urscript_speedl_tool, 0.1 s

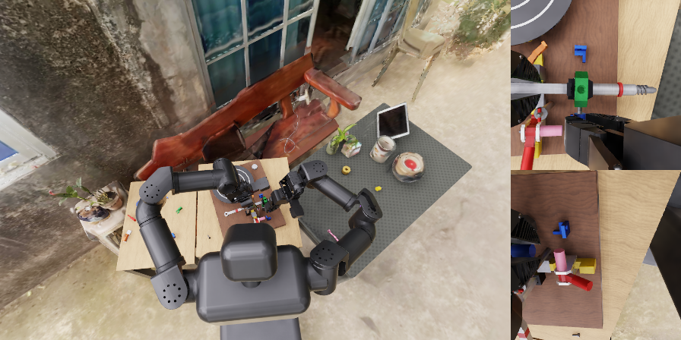R 42 1165 433, -45 88 -16, -83 -47 -29, 14. L -34 1161 454, 25 96 9, 33 0 -94, 12. Camera 1300, -2 87 49, 100 2 0

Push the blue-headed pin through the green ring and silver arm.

speedl(in_tool([-0.010, -0.005, -0.003, 0.00, 0.00, 0.00]), a=5) # right
rq_move(238) # right
speedl(in_tool([0.000, 0.000, 0.000, 0.00, 0.00, 0.00]), a=5) # left
rq_move(255) # left
